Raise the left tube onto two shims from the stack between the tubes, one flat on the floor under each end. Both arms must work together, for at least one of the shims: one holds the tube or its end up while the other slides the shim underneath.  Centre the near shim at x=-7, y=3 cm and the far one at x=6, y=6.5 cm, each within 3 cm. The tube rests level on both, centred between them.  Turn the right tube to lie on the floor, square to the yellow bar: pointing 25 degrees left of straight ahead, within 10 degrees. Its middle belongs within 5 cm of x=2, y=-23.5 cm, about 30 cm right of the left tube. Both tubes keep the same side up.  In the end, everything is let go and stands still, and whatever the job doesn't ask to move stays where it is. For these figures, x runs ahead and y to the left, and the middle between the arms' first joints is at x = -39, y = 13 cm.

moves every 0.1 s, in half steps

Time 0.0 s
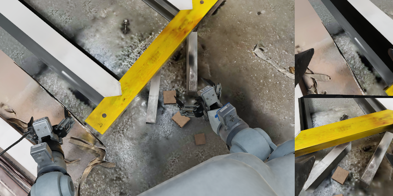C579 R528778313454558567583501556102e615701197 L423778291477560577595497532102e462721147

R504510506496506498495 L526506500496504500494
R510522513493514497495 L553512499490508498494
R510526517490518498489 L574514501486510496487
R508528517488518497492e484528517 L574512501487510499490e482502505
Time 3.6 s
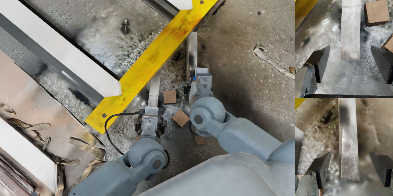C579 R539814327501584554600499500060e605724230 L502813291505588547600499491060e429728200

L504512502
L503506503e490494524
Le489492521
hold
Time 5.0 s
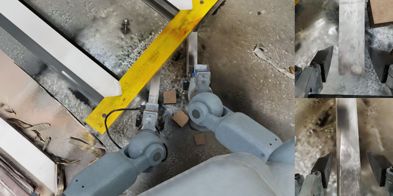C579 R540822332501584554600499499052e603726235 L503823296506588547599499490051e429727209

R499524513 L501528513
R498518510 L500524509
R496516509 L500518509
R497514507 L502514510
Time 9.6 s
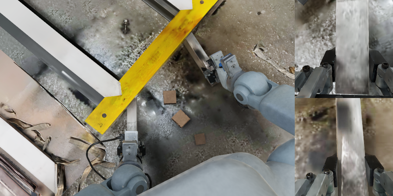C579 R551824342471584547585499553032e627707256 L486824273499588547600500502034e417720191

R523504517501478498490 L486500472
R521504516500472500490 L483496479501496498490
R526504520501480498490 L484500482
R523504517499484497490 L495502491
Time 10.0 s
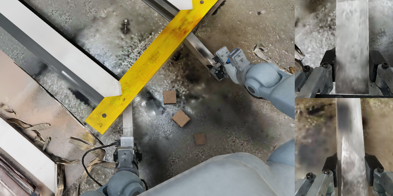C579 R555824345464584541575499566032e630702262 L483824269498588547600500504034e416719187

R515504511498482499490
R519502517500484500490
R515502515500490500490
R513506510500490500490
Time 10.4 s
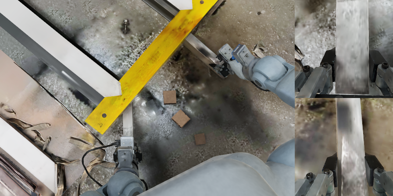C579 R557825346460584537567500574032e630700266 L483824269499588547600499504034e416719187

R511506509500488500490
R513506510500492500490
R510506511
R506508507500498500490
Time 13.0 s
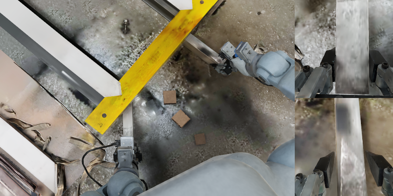C579 R558826348458584535563499578048e630699268 L483824269499588547600499504034e416719187

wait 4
R508480492503500503500
R514460489506500507500
R517446481507496509508
R509442475508494512508
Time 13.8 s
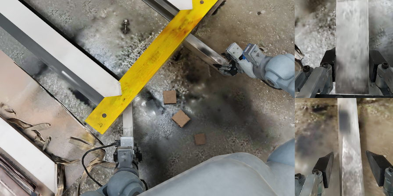C579 R560818346453580537562500579052e634694267 L483824269499588547600499504034e416719187

R494452469509486515508
R479466463507480518500
R465484461506476520500
R459496465507472518500
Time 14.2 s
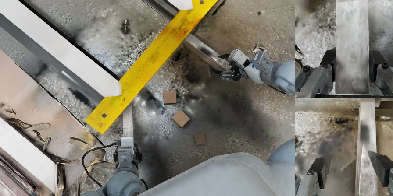C579 R554811339437570533549503587057e637690266 L483824269499588547600499504034e416719187

R452502464505472518500
R450500470507472518500
R448502469506470520500
R451504468506470520500
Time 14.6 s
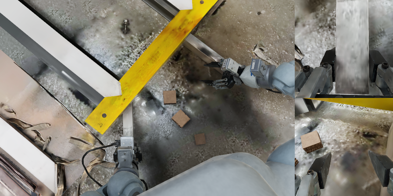C579 R543811330421558520527504596058e632697266 L483824269499588547600499504034e416719187

R451502472507472518500
R451502472507472518500
R449502471506472520500
R451506472505474518500e447556505
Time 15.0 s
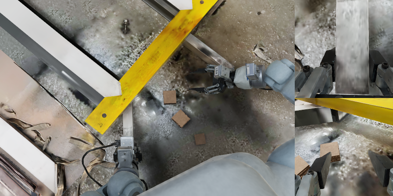C579 R532811323411546504505502600058e624706268 L483824269499588547600499504034e416719187

R455516474505480513500e448554499
R459520480504486511500
R477516488502492505500
R484518491
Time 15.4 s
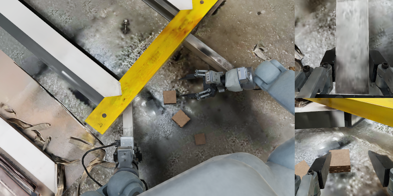C579 R524814318408540496496500600058e616714268 L483824269499588547600499504034e416719187

R486522487
R481520483501498503500e476524485
R485516489e477522483
R494508499
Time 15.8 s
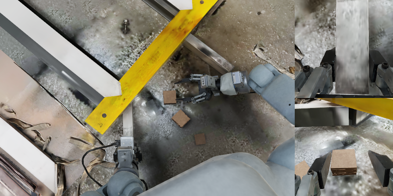C579 R521817315408539495495500600058e612718266 L483824269499588547600499504034e416719187

R499508497
R496510494
R492512492
R492512494
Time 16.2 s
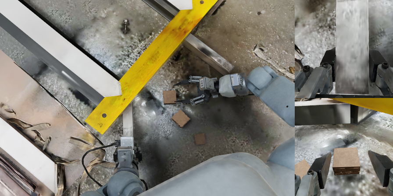C579 R520819314408539495495500600058e611719265 L483824269499588547600499504034e416719187

R493510495e487514485
R494506498e489512484
hold
hold
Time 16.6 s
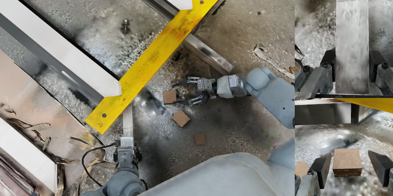C579 R519820314408539496495499600058e609721264 L483824269499588547600499504034e416719187

hold
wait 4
R501508498
R502514496
R500514496
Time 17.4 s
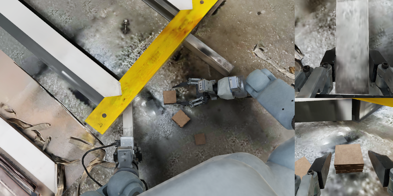C579 R520822313408539496495500600058e608722264 L483824269499588547600499504034e416719187

R499512497
R499512497
R498510499
R499510502
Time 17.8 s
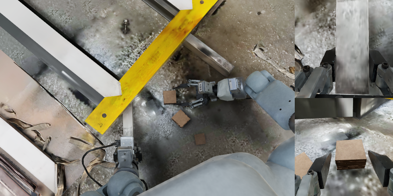C579 R520824312408539496495500600058e606723264 L483824269499588547600499504034e416719187

R499506502e485510494
R497502501e491508492
R498498506
hold
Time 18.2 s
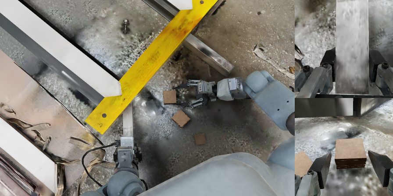C579 R520825312408539496495500600058e604724263 L483824269499588547600499504034e416719187

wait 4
R497498501
R497496501
R497496501500500500463
R499498502500500500463
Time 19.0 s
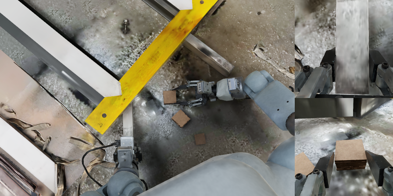C579 R519825312408539495495500600047e604724263 L483824269499588547600499504034e416719187

R502500501500500500472
R502500501500500500475
R502500501500500500475
R502500501500500500475
R502492501
R501486503
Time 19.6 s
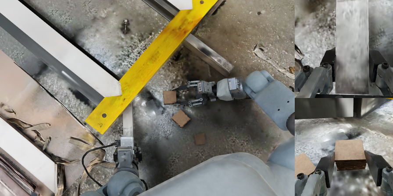C579 R520824312408539495495500600046e605724263 L483824269499588547600499504034e416719187

R501482503
R499480502
R500488500e507498483
R500494500e501502487
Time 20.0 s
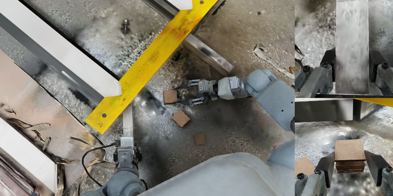C579 R520822313408539495495500600046e607723262 L483824269499588547600499504034e416719187

hold
hold
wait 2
R489502504500508500490
R477504507500518500490
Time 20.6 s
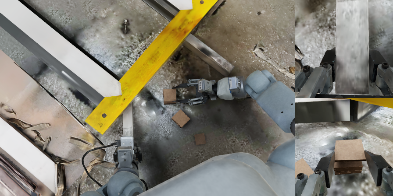C579 R519822314408540500499500600046e607723259 L483824269499588547600499504034e416719187

R463504506500526500490
R456504507500530500490
R450502509499532502490
R450502511499534502490
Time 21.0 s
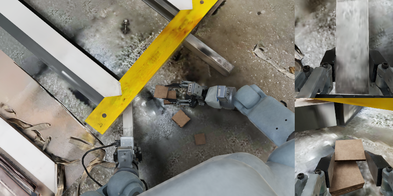C579 R512823316410540517519500598046e607725251 L483824269499588547600499504034e416719187

R450502511500534500490
R448502510500534500490
R446504514501526503490e454522456
R445506515501520503490e449522471
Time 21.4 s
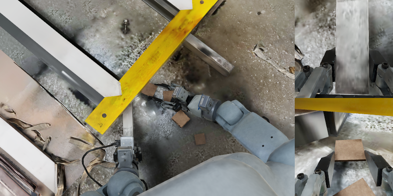C579 R500825319417540539542500591046e599729240 L483824269499588547600499504034e416719187

R450512529500516500490
R452514529500508500490
R467510521
R474510515
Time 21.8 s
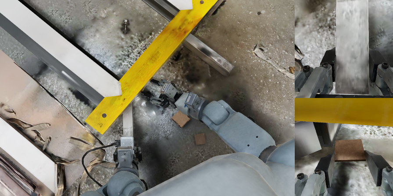C579 R492827324419540543547500588046e591732241 L483824269499588547600499504034e416719187

R475512513
R472510514e483506530
R480508511e493502527
R486508507
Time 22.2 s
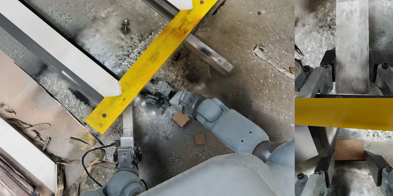C579 R488829326419540543547500588046e589733245 L483824269499588547600499504034e416719187

R488508508
R487506510
R486506507
R489504504
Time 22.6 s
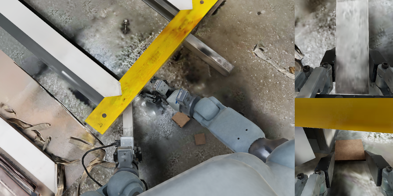C579 R486830327419540543547500588046e586734247 L483824269499588547600499504034e416719187

R492504503
R494506504e499500522
R494504504500500500514e500498520
R497504501500498500513
